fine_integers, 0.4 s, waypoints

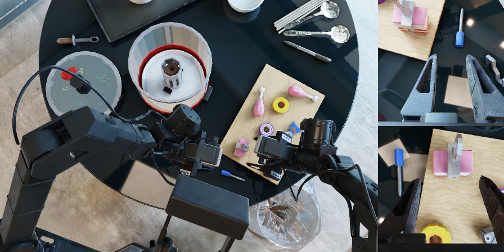R 373 -116 63, -1 67 -74, 100 1 0, 63. L 310 -16 82, 7 -71 -70, -100 -9 -1, 32. Camera 239 19 960, 15 6 -99, 34 -94 0
37322,-11556,6276,-17850,-17964,-6849,6266,30962,-1596,8219,18415,-16905,7772,3212

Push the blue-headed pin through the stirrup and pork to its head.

37319,-11563,6269,-17852,-17963,-6848,6360,29999,-2318,6001,17871,-17351,7442,3141
